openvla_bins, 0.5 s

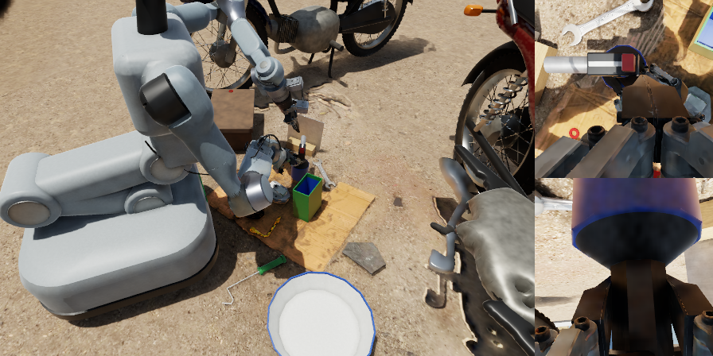R 155 -86 1460, 63 4 77, -60 -61 52, 32. L 124 -188 1275, 39 55 73, -11 82 -56, 0. Camera 1109, 0 -71 -71

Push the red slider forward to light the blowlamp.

128 128 128 128 128 128 0 128 139 123 130 122 127 0
